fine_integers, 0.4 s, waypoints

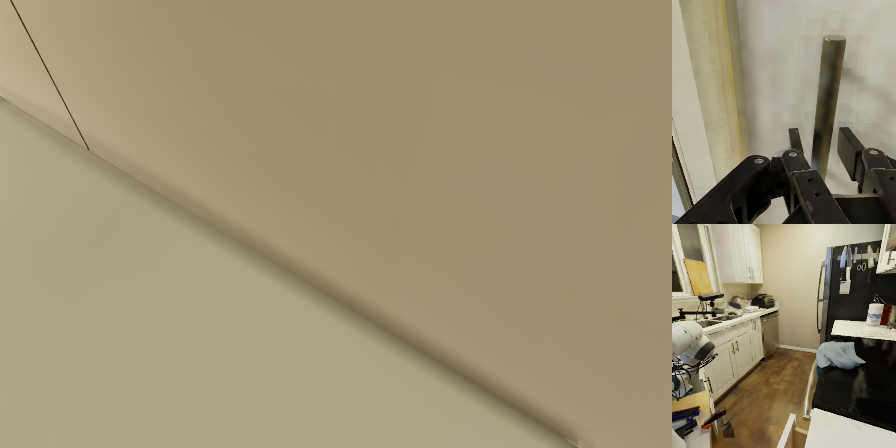R 690 251 -138, 57 74 35, 29 22 -93, 32. Camera -106 -1218 1119, 20 72 -66, 96 -26 0
69022,25107,-13777,-11903,3442,-6522,3241

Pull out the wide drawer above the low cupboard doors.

68388,24624,-13683,-11890,3499,-6479,14
